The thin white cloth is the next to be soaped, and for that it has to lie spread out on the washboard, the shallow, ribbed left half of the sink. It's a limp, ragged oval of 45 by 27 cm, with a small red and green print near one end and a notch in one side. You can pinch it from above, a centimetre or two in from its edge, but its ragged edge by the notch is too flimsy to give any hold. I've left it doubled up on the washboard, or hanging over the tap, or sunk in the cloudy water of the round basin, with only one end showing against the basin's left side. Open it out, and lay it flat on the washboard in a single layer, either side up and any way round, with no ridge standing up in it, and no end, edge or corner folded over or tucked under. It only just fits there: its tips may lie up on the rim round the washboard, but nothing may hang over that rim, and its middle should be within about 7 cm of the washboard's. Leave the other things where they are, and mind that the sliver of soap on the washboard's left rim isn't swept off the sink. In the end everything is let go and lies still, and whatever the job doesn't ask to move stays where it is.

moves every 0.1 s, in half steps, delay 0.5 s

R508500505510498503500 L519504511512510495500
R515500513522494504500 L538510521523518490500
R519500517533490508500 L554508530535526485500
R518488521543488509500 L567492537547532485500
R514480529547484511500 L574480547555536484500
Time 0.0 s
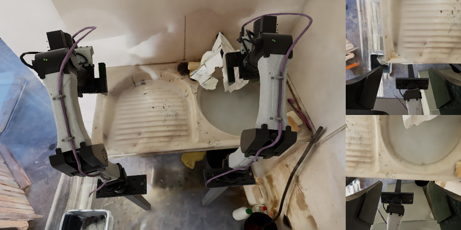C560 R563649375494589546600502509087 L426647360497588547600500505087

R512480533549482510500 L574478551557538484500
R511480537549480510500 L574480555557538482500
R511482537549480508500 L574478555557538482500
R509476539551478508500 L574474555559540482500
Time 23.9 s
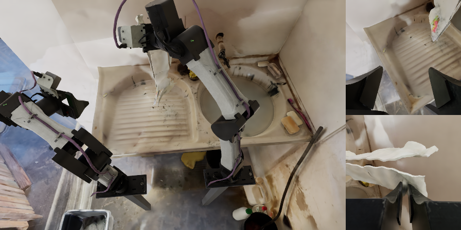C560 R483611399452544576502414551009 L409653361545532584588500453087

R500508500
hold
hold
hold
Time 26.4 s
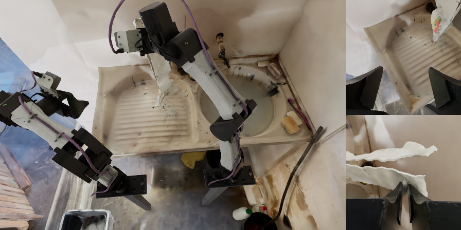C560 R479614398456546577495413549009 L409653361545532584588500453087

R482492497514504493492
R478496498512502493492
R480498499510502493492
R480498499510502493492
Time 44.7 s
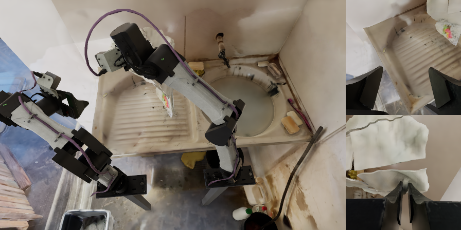C560 R467618392462542583479409536009 L409653361544532584588500453087

R510456523541494535492
R514478503547494537492
R518486495540494531492
R516478475538496531492
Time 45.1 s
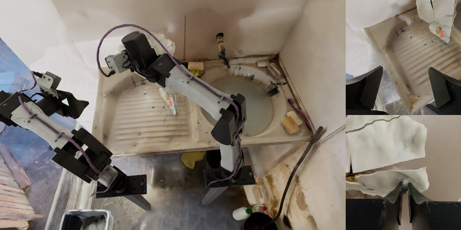C560 R468631406462536585482407532009 L409653361544532584588500453087

R521474454536498531492
R527492432536500527492
R522478442532500524492
R524468438526504524492
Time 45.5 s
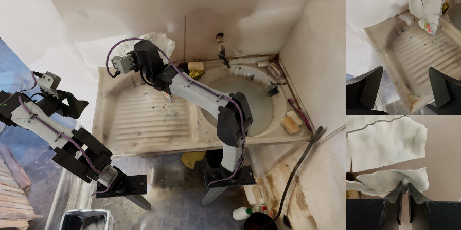C560 R470637411458521589491402519009 L409653361544532584588500453087

R531462436522508524492
R538476423518510523492
R534476437514508521492
R534488441509510517492
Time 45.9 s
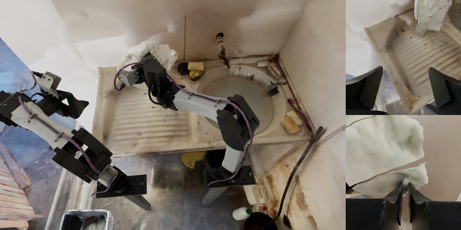C560 R471645405455508589497400508009 L409653361544532584588500453087

R534498441505510518492
R533512431501510516492
R531518434497510514492
R532516446497512516492
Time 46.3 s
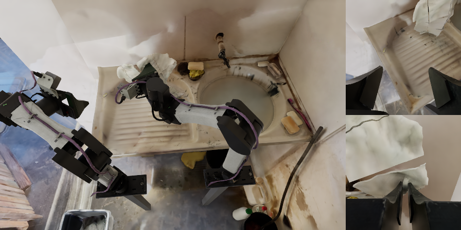C560 R471649395455501589502400502009 L409653361544532584588500453087

R533514457495512518492
R532512470497512516492
R530516476495510514492
R527518482493510513492
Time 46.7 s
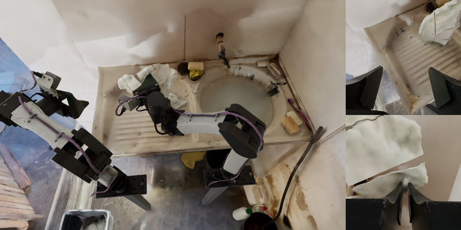C560 R472654385456500590503400502009 L409653361544532584588500453087

R523524484493508511492
R521530486491506509492
R519534487490504507492
R519540487490504503492
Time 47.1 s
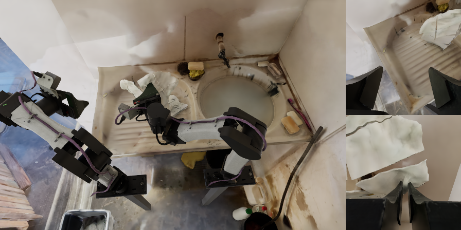C560 R473657378459499591506400502009 L409653361544532584588500453087

R517544487490504501492
R517544489490504501492
R518542493490504499492
R516536497492504497492
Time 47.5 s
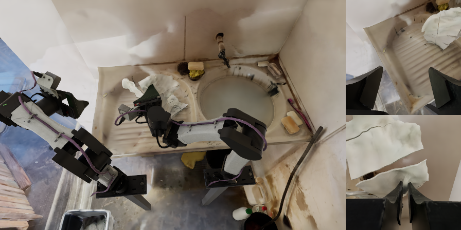C560 R474657376461498592511401502009 L409653361544532584588500453087

R512530497492504497492
R510528497494502496492
R510526497494502496492
R508524497494500496492
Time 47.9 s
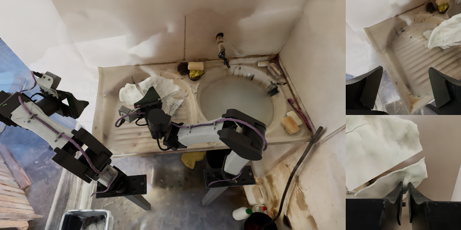C560 R475658375462498592514401503009 L409653361544532584588500453087

R504516498
R502506500
hold
R502496500
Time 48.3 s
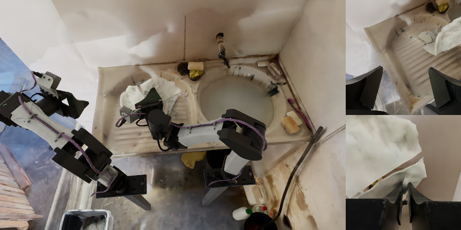C560 R476660374463499593514401505009 L409653361544532584588500453087

R502494500
R502494500
R500494500
R500494500
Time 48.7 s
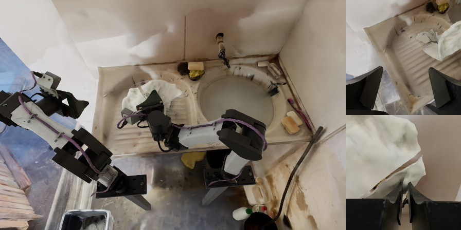C560 R477663374464502593512401507009 L409653361544532584588500453087

R500494500
R500494500
R500494500
R500494500
R500496500
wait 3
L506518524498506500489
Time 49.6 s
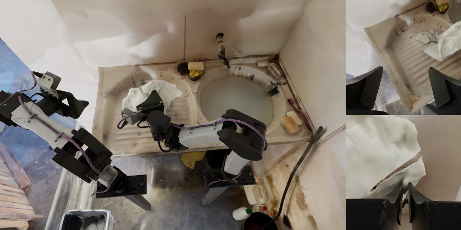C560 R477663374464502593512401507009 L409653361544532584588500453087

L511536547498512502489
L515554565494516502493
L510550553492512499500
L500554556492510501488
L502560560492510501488
L511570571490516503493
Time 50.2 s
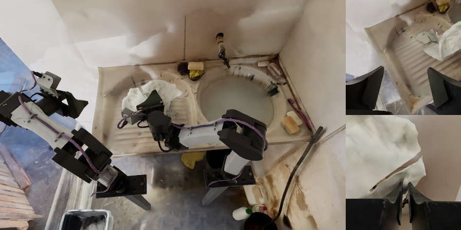C560 R477663374464502593512401507009 L409653362545532584588501452080

L510558555490512501500
L506556556492510503489
L506556560492510505489
L513564571492516505493
